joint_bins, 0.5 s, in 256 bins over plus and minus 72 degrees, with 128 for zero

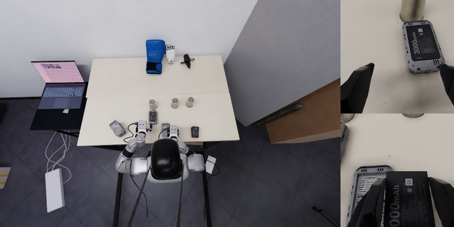R joints -9 -11 43 -38 48 43 -73, 247 -42 51, 82 0 -57, -3 -100 -5, 48. L joints -8 44 -8 -43 -77 52 51, 280 149 80, 81 -9 -58, -12 -99 -1, 73. Camera 0 -15 1006, 35 -2 -94, -6 -100 0

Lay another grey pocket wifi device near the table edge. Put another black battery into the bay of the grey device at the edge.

121 135 139 144 124 116 128 116 128 131 131 131 128 129 122 227
